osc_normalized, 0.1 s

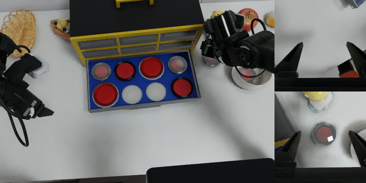R 411 -232 59, 54 -21 -82, -35 -94 0, 91. L 248 292 135, 12 -12 -99, -65 -76 2, 84. Camera 74 50 656, 34 -2 -94, -7 -100 0

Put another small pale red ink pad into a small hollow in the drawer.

[0.003, -0.003, 0.002, 0.000, 0.000, 0.000, -0.97, 0.000, 0.000, 0.000, 0.000, 0.000, 0.000, -0.82]
